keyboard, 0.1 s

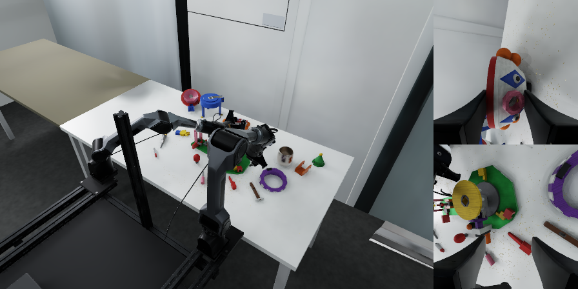R 132 813 905, -19 89 42, 61 44 -66, 59. L 101 878 1235, 42 44 80, -10 89 -44, 46. Camera 948, 0 63 77, 100 -1 0

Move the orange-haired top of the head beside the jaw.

L> a1 r8 x13
